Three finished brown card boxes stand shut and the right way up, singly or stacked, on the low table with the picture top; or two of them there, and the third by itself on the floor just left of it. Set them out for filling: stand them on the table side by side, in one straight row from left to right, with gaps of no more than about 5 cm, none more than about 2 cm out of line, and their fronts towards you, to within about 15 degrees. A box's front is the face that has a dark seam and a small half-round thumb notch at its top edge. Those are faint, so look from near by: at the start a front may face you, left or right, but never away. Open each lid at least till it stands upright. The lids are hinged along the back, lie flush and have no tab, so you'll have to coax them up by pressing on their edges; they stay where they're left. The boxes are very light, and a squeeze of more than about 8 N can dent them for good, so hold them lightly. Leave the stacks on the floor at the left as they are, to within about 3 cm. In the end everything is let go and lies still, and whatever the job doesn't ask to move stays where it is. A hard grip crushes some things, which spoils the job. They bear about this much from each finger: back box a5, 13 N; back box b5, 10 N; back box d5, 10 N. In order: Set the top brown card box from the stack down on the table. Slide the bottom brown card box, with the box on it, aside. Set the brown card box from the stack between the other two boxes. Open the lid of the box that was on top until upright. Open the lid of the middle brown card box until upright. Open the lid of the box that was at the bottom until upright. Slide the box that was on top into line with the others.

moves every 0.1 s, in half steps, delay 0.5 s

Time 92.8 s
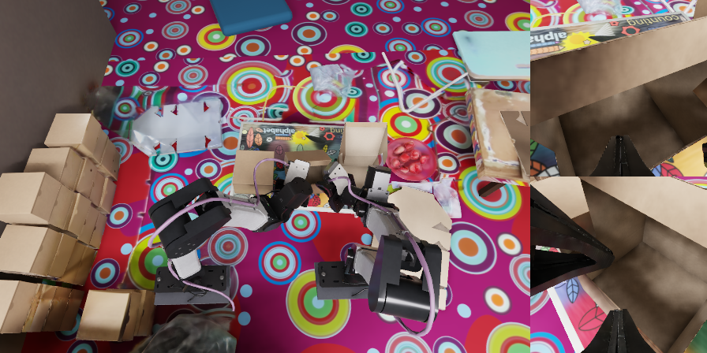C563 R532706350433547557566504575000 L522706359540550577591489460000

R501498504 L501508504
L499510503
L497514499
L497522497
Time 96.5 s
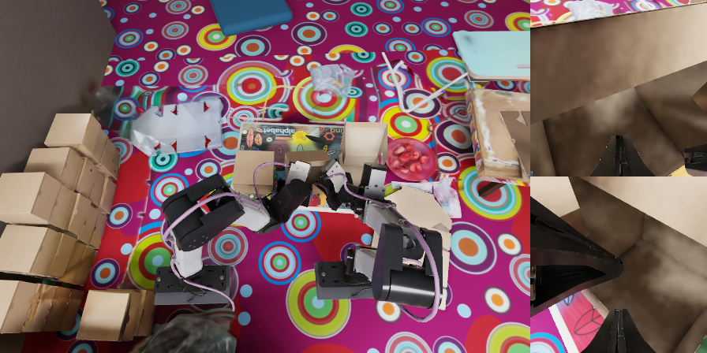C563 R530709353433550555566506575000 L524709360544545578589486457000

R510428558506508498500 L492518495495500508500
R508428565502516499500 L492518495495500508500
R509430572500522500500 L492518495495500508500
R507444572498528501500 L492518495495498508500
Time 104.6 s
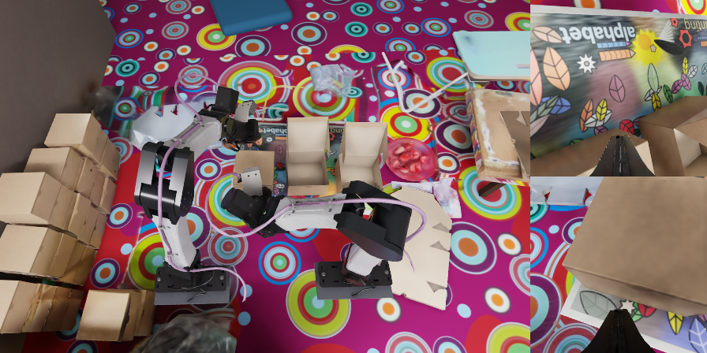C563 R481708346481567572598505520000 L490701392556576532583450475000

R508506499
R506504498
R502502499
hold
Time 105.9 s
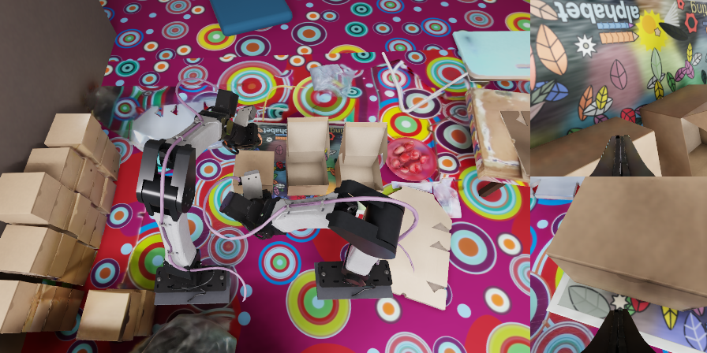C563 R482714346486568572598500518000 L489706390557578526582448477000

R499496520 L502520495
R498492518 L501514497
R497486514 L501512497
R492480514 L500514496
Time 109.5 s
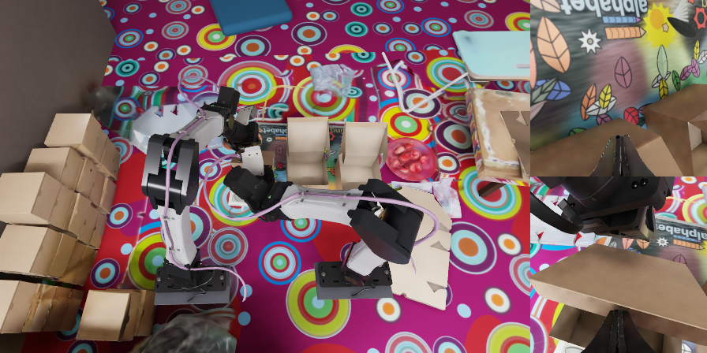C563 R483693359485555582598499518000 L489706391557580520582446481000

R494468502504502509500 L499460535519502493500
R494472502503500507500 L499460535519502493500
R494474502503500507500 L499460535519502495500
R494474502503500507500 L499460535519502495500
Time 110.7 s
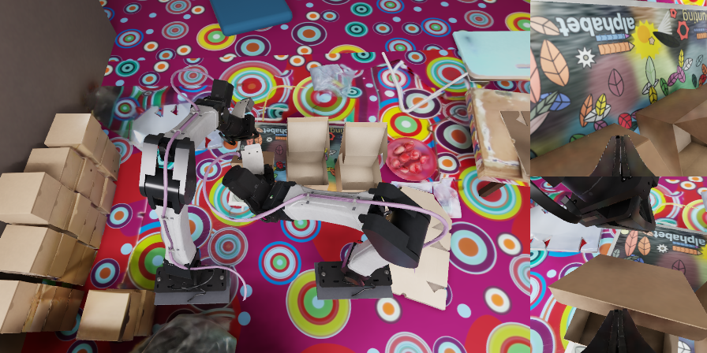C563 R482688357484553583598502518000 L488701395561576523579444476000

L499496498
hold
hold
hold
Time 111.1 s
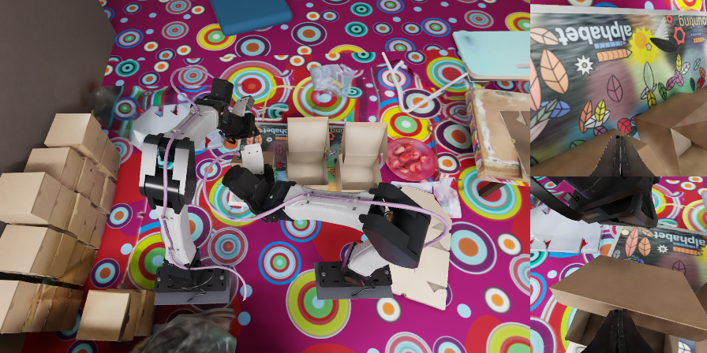C563 R482688357484553583598502518000 L489700396561575524579444475000

hold
hold
hold
L499504498
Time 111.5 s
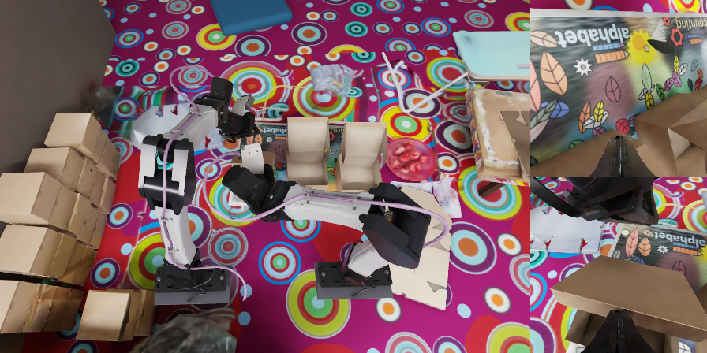C563 R482688357484553583598502518000 L489699396561575525579444475000

L499504498
hold
R495500493500494500500 L472492494505500502500
R493500488500490500500 L444482488514500503500
R492500486498486501500 L432476486517502504500
R495502482501480502500 L425470484523504504500
R501506480503474501500 L429474483526506505500
R504510481504474500500 L437484475524508506500
R504512483505472502500 L441486465524510506500
R505512485506470504500 L446484455526510505500
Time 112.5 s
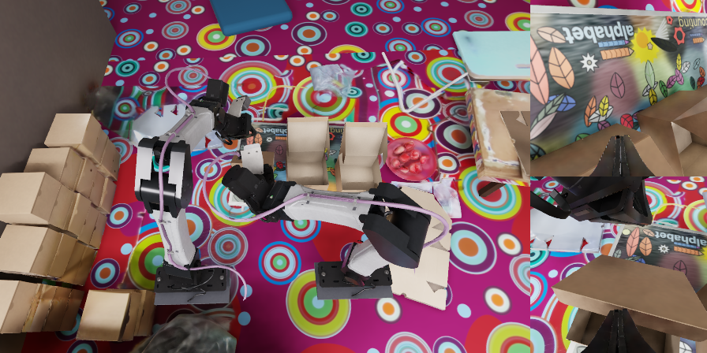C563 R482687357481553582598503521000 L480696394559575530580446474000

R508512488506472504500 L453488450524510506500
R506508487508470503500 L460490442524510506500
R501506487508470505500 L469494437524510506500
R503508486508470505500 L473502431521508505500
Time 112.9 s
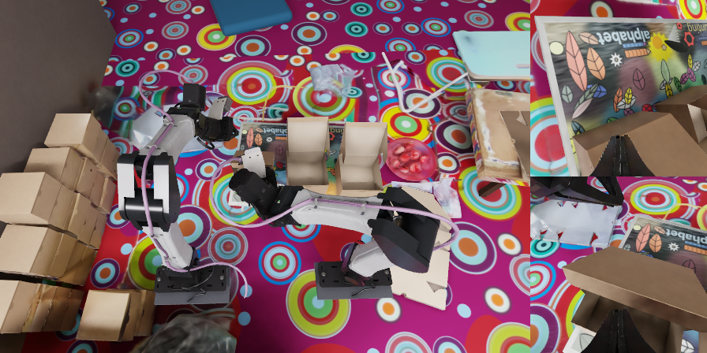C563 R482690353472553580595502532000 L469693389556573538582452469000

R507510484508470505500 L474500428521508505500
R507510484508468505500 L475500430522508507500
R507508484508468505500 L477500436519508505500
R506508489508470505500 L488506436524508506500
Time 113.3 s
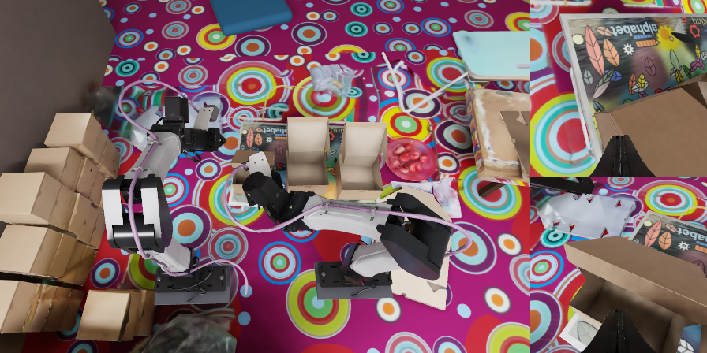C563 R484692351463552577591502542000 L462691380554571545584458465000

R506510489508470505500 L496510435526508507500
R505514492508474505500 L512520437533510507500
R503514492508478505500 L523520448537510507500
R498512494507482506500 L536522467539510506500
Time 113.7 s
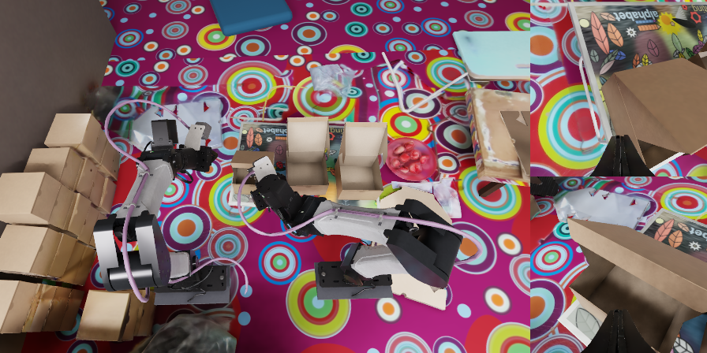C563 R487696349453551572584502554000 L456690366551568553586466461000

R497510497507486506500 L548520479539510506500
R497514497506490504500 L556516495534506506500
R499518496505492502500 L550510508529500504500
R499516496503494503500 L535502519522494502500
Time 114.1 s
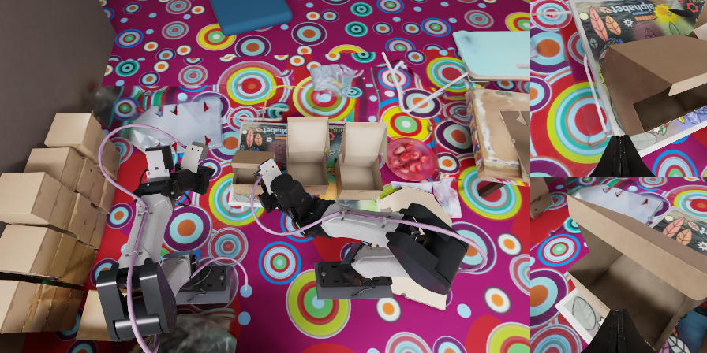C563 R489699349447550568580502560000 L456693355549562561586475456000

R501512497503496503500 L521502522515490501500
R503510497 L516504519510490498500
R506512498 L516510513506492498500
R506514498 L513514510504492499500
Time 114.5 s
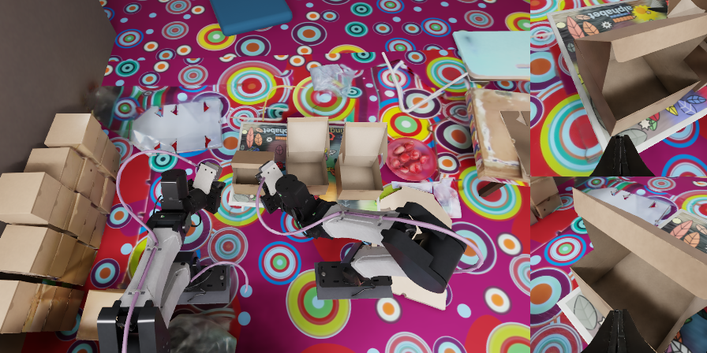C563 R489700349443548567577503564000 L467698348553554565582486445000

R505514496 L510514509502494499500
R505512496 L509512507502494499500
R505512496 L511512506
R507512495 L513512506
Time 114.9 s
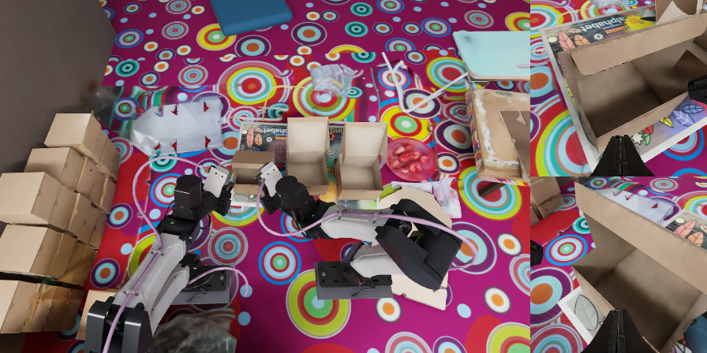C563 R488701349442547567577503564000 L471699350552550569583489445000

R507514495 L508512505
R507512495 L503508507
R505510496 L500502506
R505508496 L500502506
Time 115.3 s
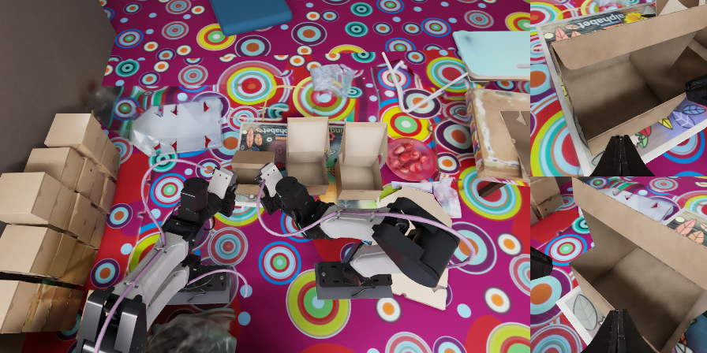C563 R488702349442547567577503564000 L473701349552550570583489446000

R506508493 L501506504
R505508496 L503506501
R501504497 L503506501
hold
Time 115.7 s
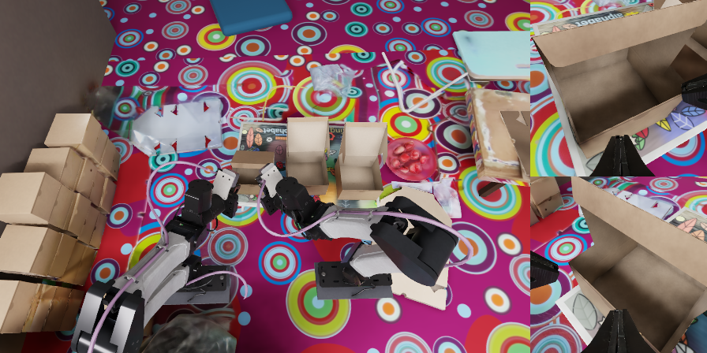C563 R488703349442547567577503564000 L474702350551549570584489447000

hold
hold
hold
hold
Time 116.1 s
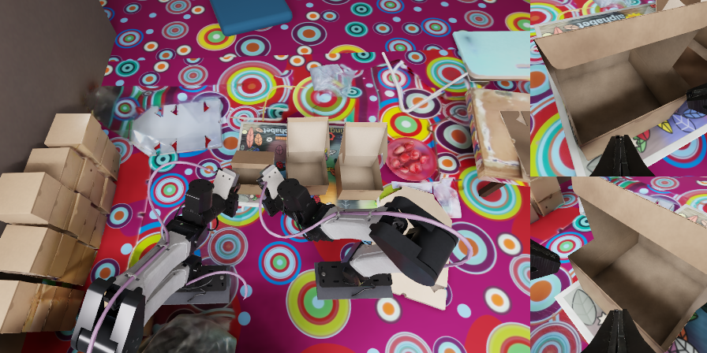C563 R489704349442546567576503565000 L474703350550549571584489447000

hold
hold
L508504510
R498504501 L517506521500502500500
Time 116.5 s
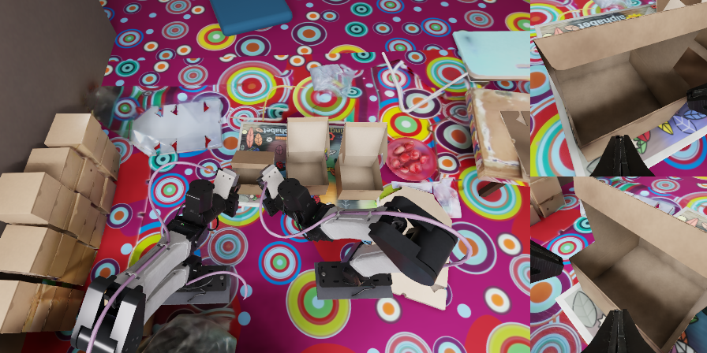C563 R489703349441546567576503565000 L474703350550549571584489448000

R496504501 L523502532
R494504502 L525492542506502498500
R493500503 L525472554513500495500
R493496505501502502500 L525460563517500493500
R494492507 L518464553515500494500
R494490507 L513468538513500495500
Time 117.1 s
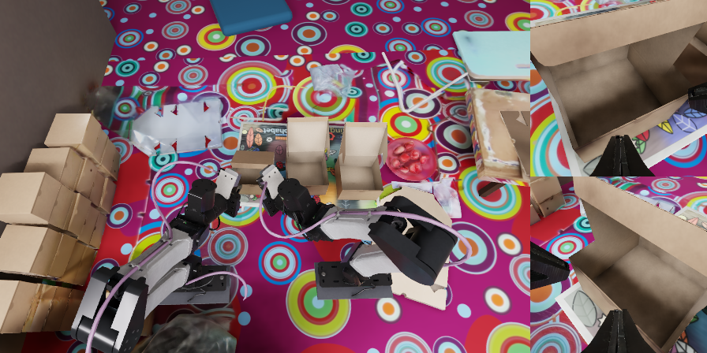C563 R489704349442547566576503565000 L476708351550554568584488447000

R494490507 L508476527511500496500
R494490507 L506484521507500497500
R494488507 L505496518506500498500
R494486507 L503500514506500498500
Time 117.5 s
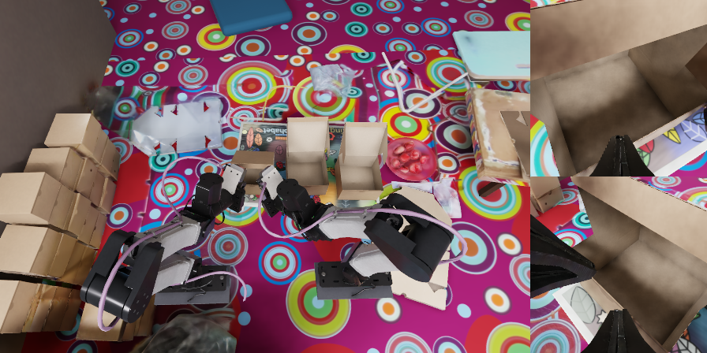C563 R489706349442548566576502565000 L479708357551553568584488447000

R493488505 L502502512507500497500
R495490504 L501500508
R496494501 L500504504
L498510501
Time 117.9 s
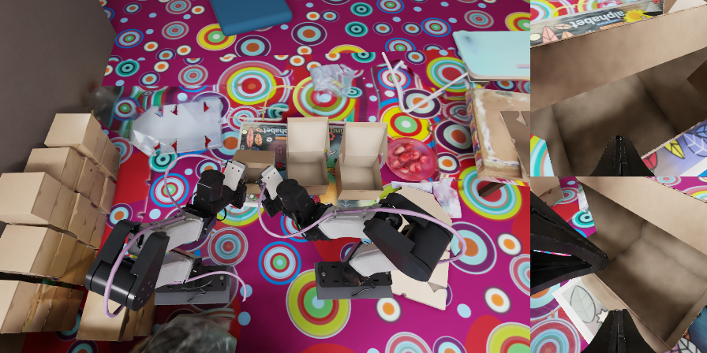C563 R489706349442548566576502565000 L479708358551552569584489446000

L497516499
L497520497
L496520495
L496520495493500503500
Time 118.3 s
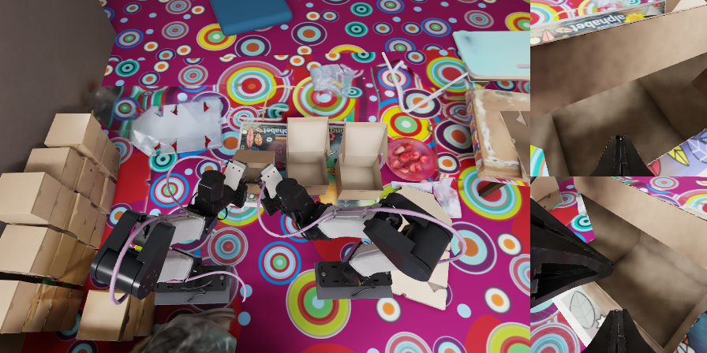C563 R488704349442547567577502564000 L480708360552549571584489446000

L495522493491500504500
L495522493491500504500
L495520493491500504500
L495520493491500504500
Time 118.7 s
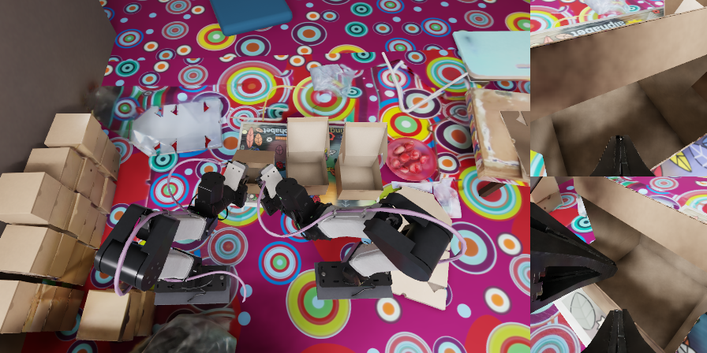C563 R488704349442547567577503564000 L480708360552545572583490446000

L497520493491500504500
L497520493491500504500
L497520493491500504500
L497520493491500504500
L497520493491500504500
L497520493491500504500
L497520493491500504500
R495500510 L497520493491500504500
R491500521 L495520493491500504500
R492506529 L497520493491500504500
R497514531 L497520493491500504500
R505506528 L499518492491500504500
R505492524 L497518493491500504500
R503472525 L495520493491500504500
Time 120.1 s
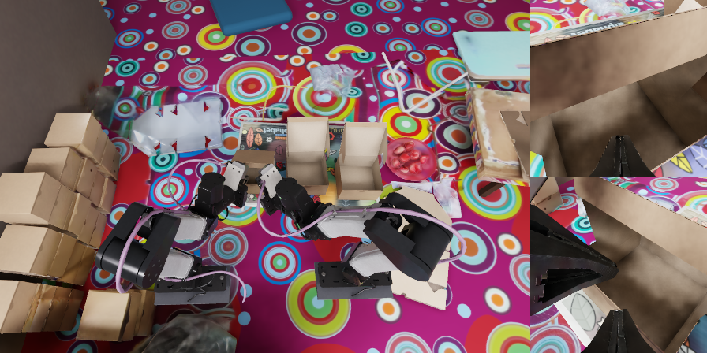C563 R487704350442546567577503564000 L480708360552545572583490446000

R503466525 L495518493491500504500
R508458531501500497500 L497518493491500504500
R512454536 L499518492491500504500
R515454544498508494500 L499518492491500504500
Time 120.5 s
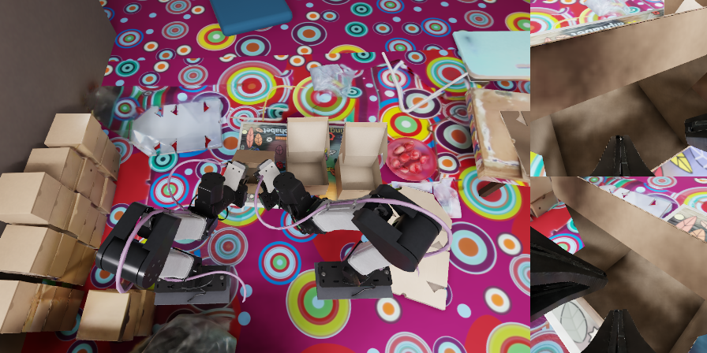C563 R487705355443547568578503563000 L480708360552545572583490446000

R515456550495514493500 L497518493491500504500
R514464553495520493500 L495518493491500504500
R517472560493524492500 L495518493491500504500
R522488569493530492500 L497518493491500504500
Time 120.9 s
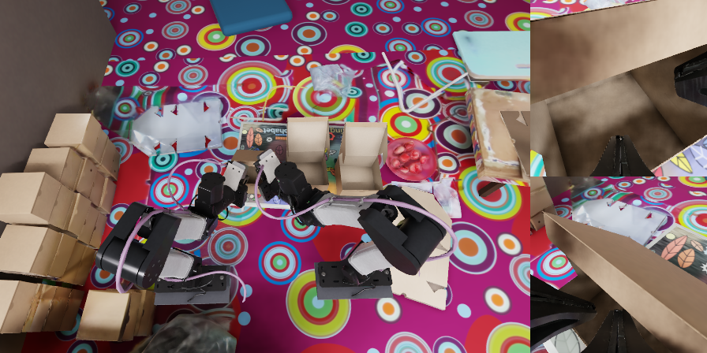C563 R487697361443544569578504562000 L480708360552545572583490446000

R522504573490532491500 L499518492491500504500
R525516574491532493500 L499518492491500504500
R525520576491532493500 L497518493491500504500
R525526574492532495500 L495518493491500504500
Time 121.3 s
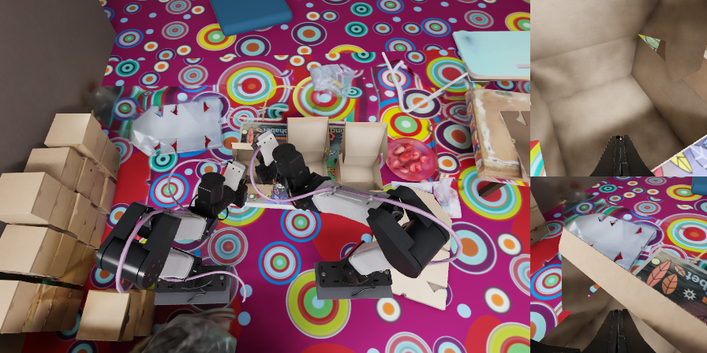C563 R486685370447541574582503557000 L480708360552545572583490446000

R520532574492534497500 L495518493491500504500
R519530548492524497500 L497516493491500504500
R521526526494516496500 L499514492491500504500
R523518493495510498500 L498508494491500504500
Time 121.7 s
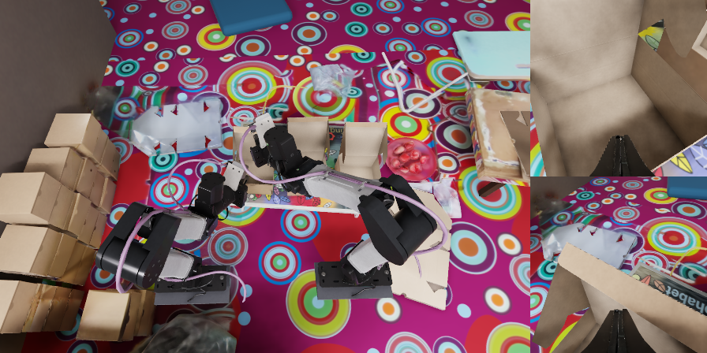C563 R486683383459543581590503544000 L480708360552545572583490446000

R521514472497508497500 L496502495493500503500
R526512445497508497500 L496490500493500503500
R532508421497506497500 L499478503
R534496412 L502466506
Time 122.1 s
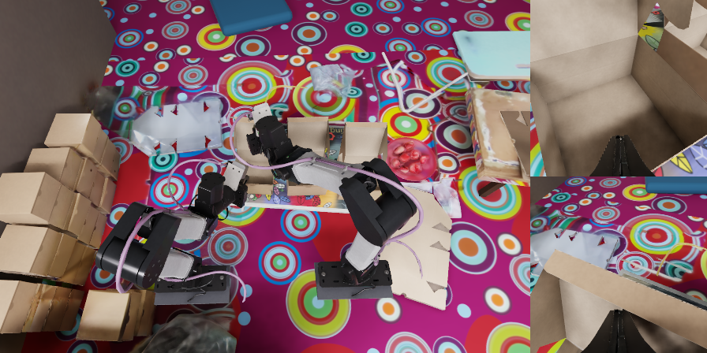C563 R486686390467545583593503536000 L480708360552546572583490446000

R543492412497506499500 L504456509
R544498425497506497500 L505450513
R550494429493506494500 L508440516507500497500
R554490434493506492500 L509434518509500496500
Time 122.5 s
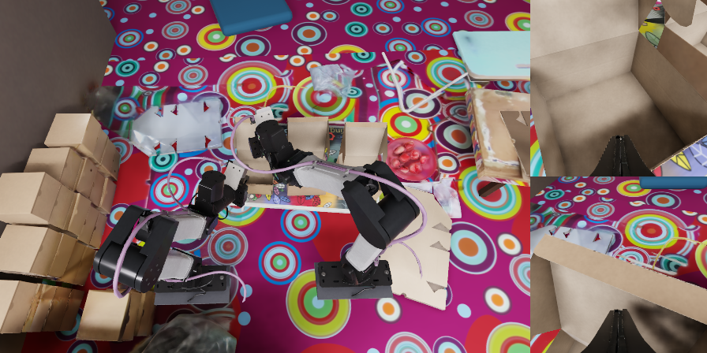C563 R488686382468545584594503534000 L480709360551550569584489446000

R551492444493506492500 L509434518511500496500
R551486448492506490500 L501428514511500496500
R550488453489504489500 L495424510509500496500
R541484456489504487500 L478420498511500496500
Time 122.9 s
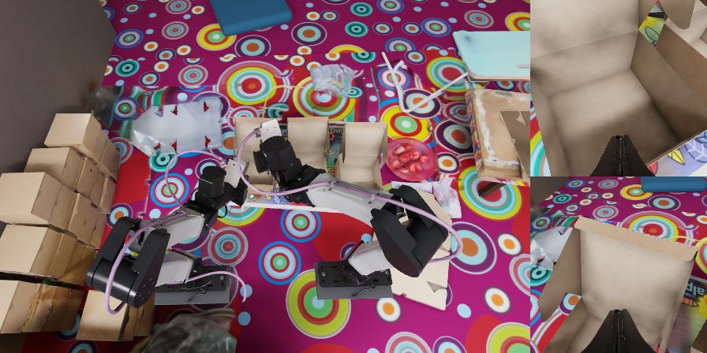C563 R493680370467542584594505534000 L480706360551553568584488446000

R528474461490504491500 L461420487512500498500
R514484475493504492500 L469444486510502498500
R514500486493504492500 L488462492508506499500
R517516493493504492500 L506476498506508500500
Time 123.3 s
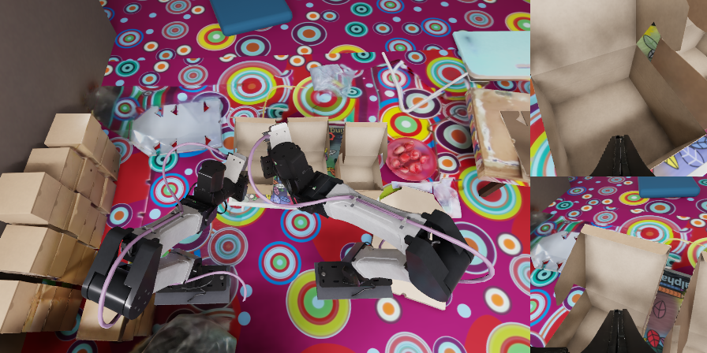C563 R498672363468542585594505533000 L480699361551553568584488447000

R515516494495504491500 L506472504508506499500
R512508498498504494500 L506466510512504498500
R510506498 L507462512514504499500
R508504499 L505462513514502497500
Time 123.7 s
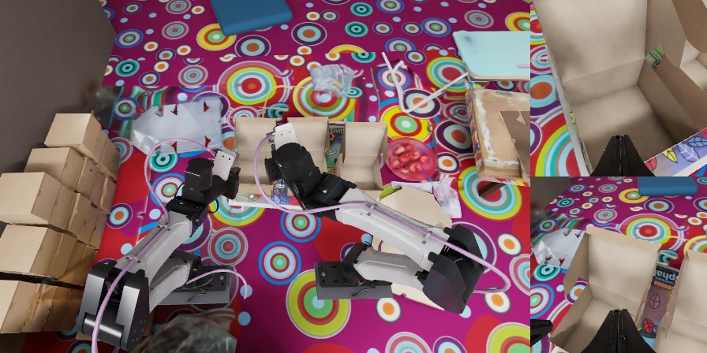C563 R499668359468544584594504533000 L475694358550553569585487448000

R506502498 L504470509512502498500
L503478507510500498500
L500486506508500499500
L500490504
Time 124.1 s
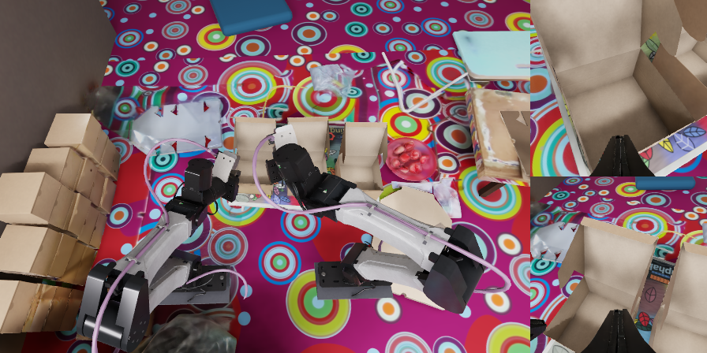C563 R500669359470546584595503532000 L475694358551553568584488447000

L499496503
L498498501
hold
hold
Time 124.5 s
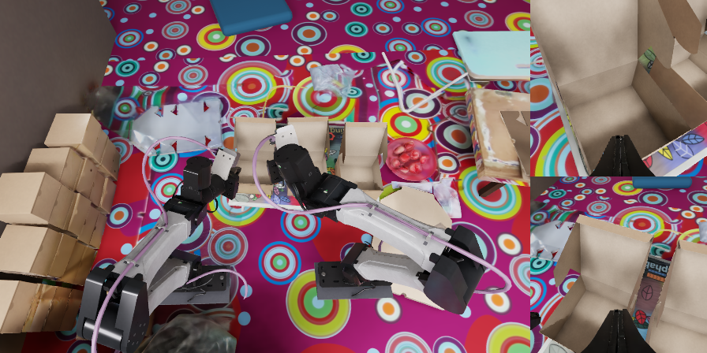C563 R501669359471546584595502531000 L476691359552550569583489446000

L499504498
L500504500
L500504500
L500504500
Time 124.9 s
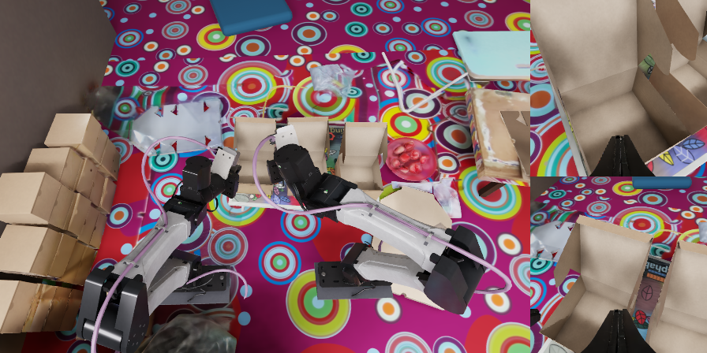C563 R501669359471546584595502531000 L476690359552549570583490446000

L499504498
L499504498
R530508499491506499522 L503494497493498505522
R559514496484512498522 L507484495488494509522
R580520495480516497516 L509476495485492512516
R590524493477518496524 L510474492482490514524
R588530489472516494523 L504484488478488515523
R583534487472514494512 L499492486474486516511
R583534487470514495523 L498498484472486517523
R580526486473514496523 L498502484470484518523
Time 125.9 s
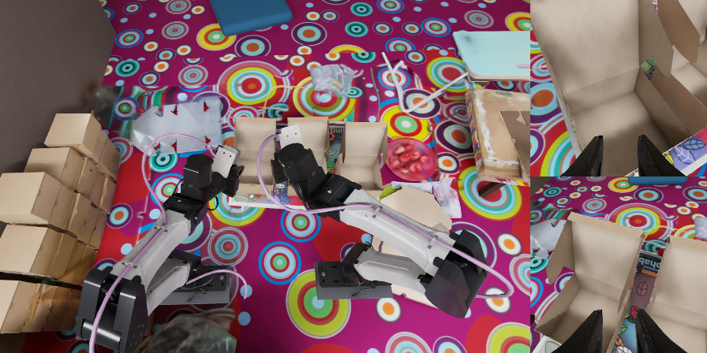C563 R508669359476549584597503526021 L477686360550550570584492446022

R574520486473512498512 L495504482472486517511
R547510488480506497500 L492510484476488516500
R537506490484502498523 L490512485477488513523
R533506491487500499523 L492512484479490512523
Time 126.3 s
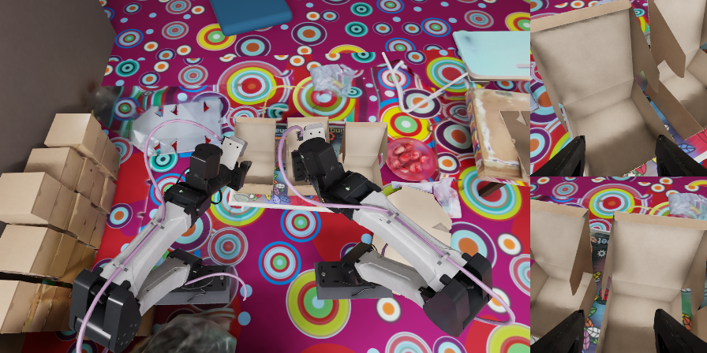C563 R525674358489560579599503512060 L480679359544558569586494450062

R536506493487502499512 L495506487483490511512
R530502495489502498500 L496504489485492510500
R521498494491498499500 L496506489487492510500
R518496495493498498500 L496506489488492507500
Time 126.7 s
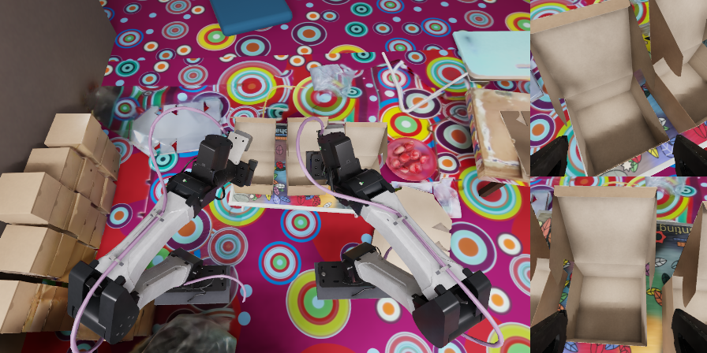C563 R533676357495567574600503505076 L481678359538564566588496453078

R516498498493498498500 L496506489488494507500
R514496499494498500500 L495506491490494506500
R514494499496500500500 L497504493490494506500
R513496499 L496506491490494506500
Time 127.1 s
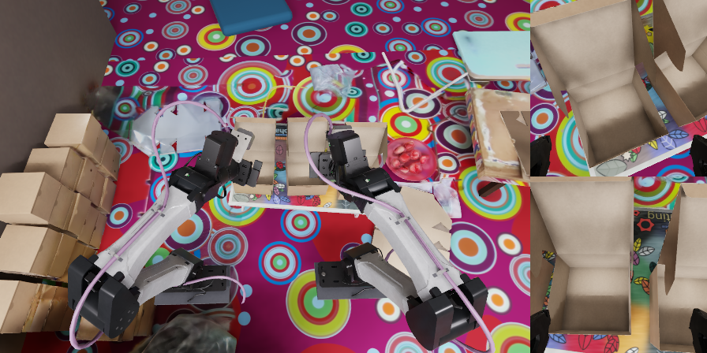C563 R539678356498571571600502500088 L481677358535569564589497455089

R506496500 L496506491491496505500
R504494500 L495508491491496504500
R500494500 L495510493491496504500
R500494500 L495508493493496503500
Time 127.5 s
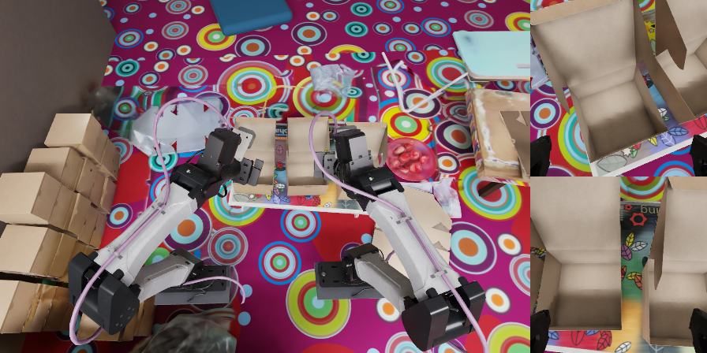C563 R543679356500573569600502498088 L481676358532571563590497456089

R500494500 L498508494493496503500
R500494500 L498506494494498502500
R500492500 L499506496
R498494501 L499502498
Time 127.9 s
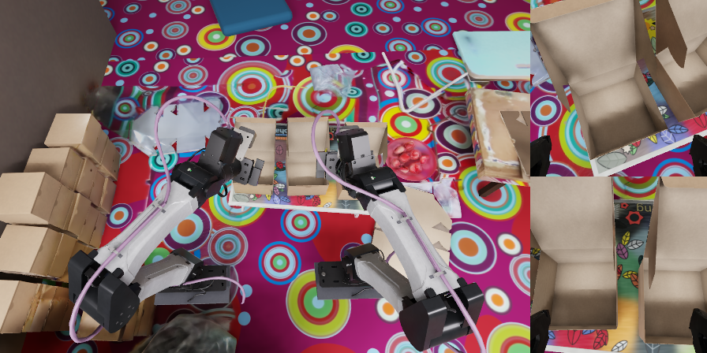C563 R543679356501573568600501498088 L481676358531572562590498457089

L499502498
hold
hold
hold
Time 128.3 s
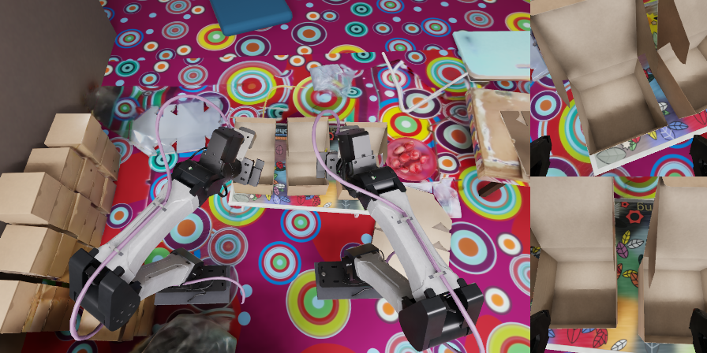C563 R543679356500573568600501499088 L481677357530574561591497458089

R519520488493502498478
R538542477487502499478
R549558466483502500488
R549574455480498499477
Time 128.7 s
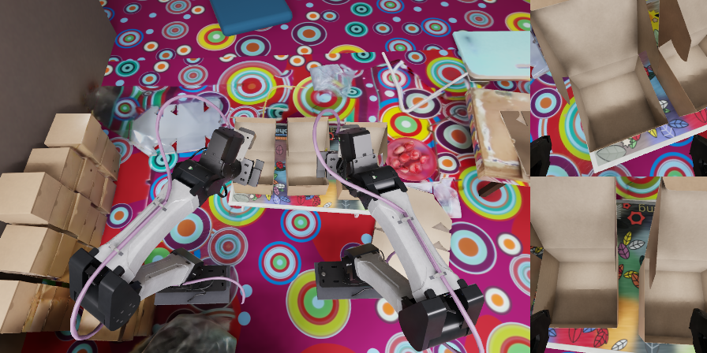C563 R543678356499573568600502500088 L481677357530574560591497458089

R543580451478494500477
R540578454478494500488
R540576454478492500477
R538576455479492502477
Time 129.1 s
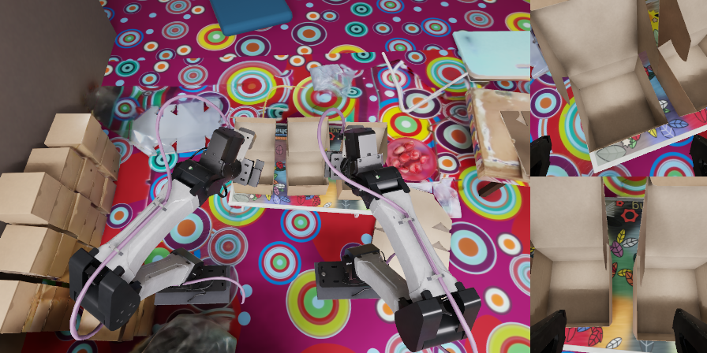C563 R549680354502575566600502495067 L481677357530574560591497458089

R535572457481492501488
R517556467486490501500
R511546472488488502477
R510542475490490502477
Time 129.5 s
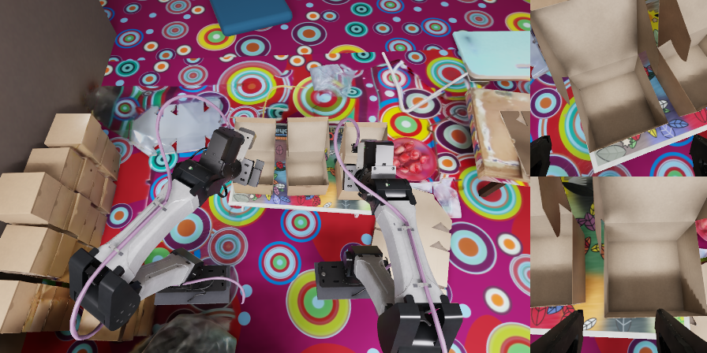C563 R559691348504581558600500492034 L481677357530574560591497458089

R513546473488494502493
R508546476488492502500
R505540479491494504500
R502534482491494504500
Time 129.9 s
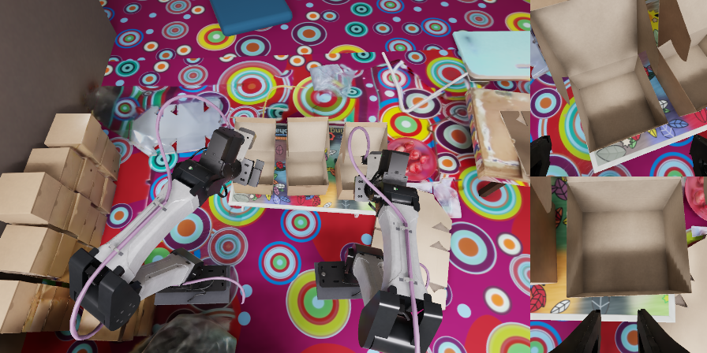C563 R566698343504585553600499493004 L481677357530574560591497458089

R501532485493494503500
R501532487493496503500
R501532485493496503500
R501530487495496504500
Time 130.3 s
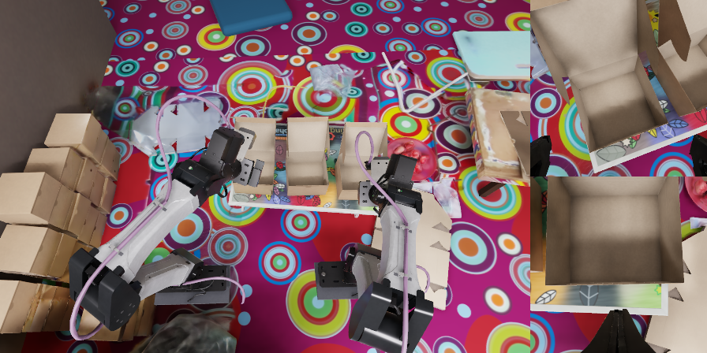C563 R569702340504587549600499493000 L481677357530574560591497458089

R498524490495496504500
R495522493
R490518495
R490516495
